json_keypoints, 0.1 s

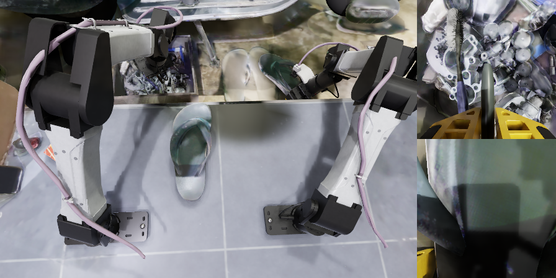R 461 -399 1, 19 15 -97, 55 -83 -2, 94. L 501 170 129, 37 30 -88, 53 -85 -6, 10. Camera 55 5 719, 30 -3 -95, -4 -100 2
{"right": {"points": [438.3, -416.8, 117.5, 429.5, -351.4, 2.3, 492.5, -445.9, -0.2]}, "left": {"points": [456.2, 134.8, 234.8, 508.7, 157.7, 128.3, 492.9, 183.0, 130.1]}}

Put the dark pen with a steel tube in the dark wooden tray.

{"left": {"points": [479.9, 144.3, 233.1, 532.7, 177.9, 130.3, 519.9, 193.2, 130.6]}}
